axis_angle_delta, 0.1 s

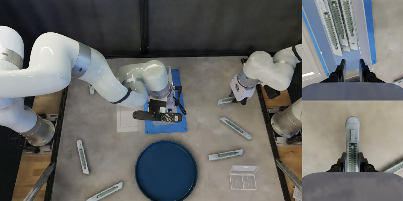R 120 -324 47, 0 0 -100, -98 -19 0, 22. L 54 -5 102, -3 -17 -99, -16 -97 17, 27. Camera -323 60 978, 43 -1 -90, -3 -100 -1

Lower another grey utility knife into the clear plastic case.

right position: 0.0 0.0 0.0; gripper: 0.0
left position: -13.4 5.1 -2.3; rotation: 0.19 -0.06 -0.98 17.9; gripper: 2.6
